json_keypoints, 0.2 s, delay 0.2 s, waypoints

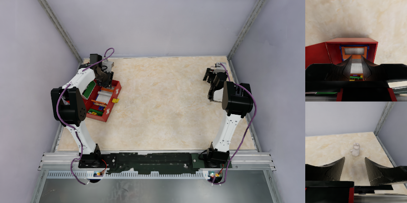R 550 -398 58, 97 -17 -15, -17 -99 0, 69. L 447 291 73, 42 -11 -90, -25 -97 0, 30. Camera -107 -19 862, 48 3 -88, 0 -100 -3
{"right": {"points": [432.8, -377.9, 76.3, 557.2, -353.8, 57.9, 542.1, -441.9, 57.8]}, "left": {"points": [396.9, 303.9, 180.9, 440.9, 267.1, 72.7, 453.5, 315.0, 72.8]}}

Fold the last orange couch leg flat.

{"right": {"points": [432.6, -378.0, 76.8, 556.9, -353.8, 57.8, 541.8, -442.1, 57.8]}, "left": {"points": [339.8, 321.5, 226.0, 387.2, 281.7, 120.2, 401.0, 329.7, 120.1]}}
